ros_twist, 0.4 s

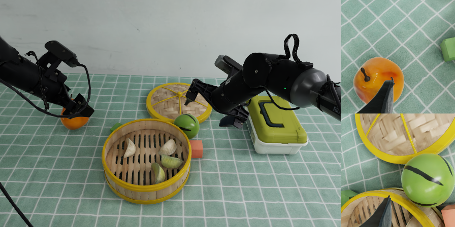R 491 -72 122, 43 34 -84, -21 -86 -46, 99. L 484 247 151, 47 -35 -81, -67 -74 -6, 99. Camera 27 18 530, 74 0 -67, 2 -100 2

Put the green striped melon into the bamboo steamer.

right_twist: {linear: {x: 0.024, y: 0.039, z: -0.072}, angular: {x: 0.10, y: 0.01, z: 0.03}}
right_gripper: {position: 0.099}
left_twist: {linear: {x: 0.027, y: 0.112, z: -0.039}, angular: {x: -0.15, y: -0.08, z: -0.03}}
left_gripper: {position: 0.100}
